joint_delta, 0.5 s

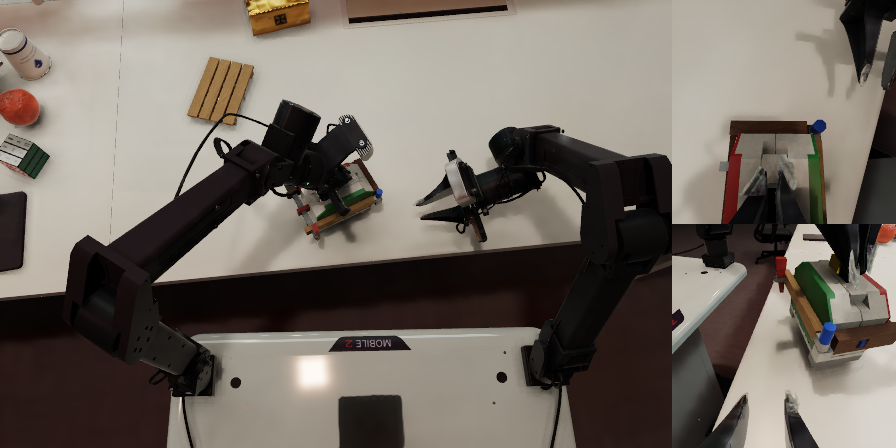R joints 7 112 63 -58 -71 -110, 269 -109 85, -21 92 -32, 97 23 1, 21. L joints -33 92 67 -29 20 25, 319 32 129, 24 -59 -77, -90 -44 6, 8. Camera -36 55 902, 33 0 -95, -3 -100 -1

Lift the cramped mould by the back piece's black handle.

R500500500500500500501 L581506557516504494492
